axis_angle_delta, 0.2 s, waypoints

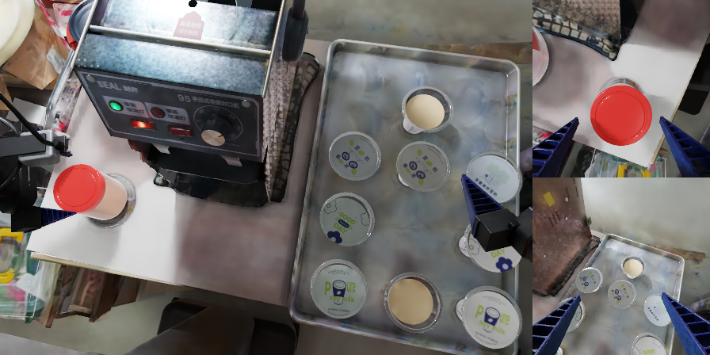R 342 -415 307, 74 30 -60, 41 -91 5, 103. L 256 208 149, 13 -32 -94, -93 -38 0, 103. Camera 186 -174 710, 24 9 -97, 18 -98 -5

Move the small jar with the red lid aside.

left position: -0.1 -0.1 -1.1; rotation: -0.01 -0.11 0.99 0.5
